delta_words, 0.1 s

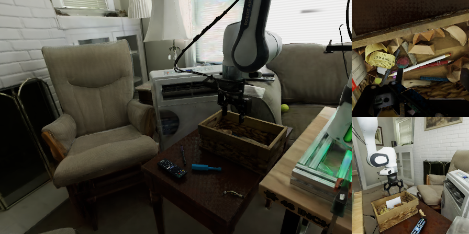R 201 353 686, 2 100 1, -54 0 84, 77. Camera 512, -3 43 90, 100 7 0

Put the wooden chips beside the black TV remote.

R right 6 down 38 away 2 tipnear 1 cw 3 tipleft 1 open 1
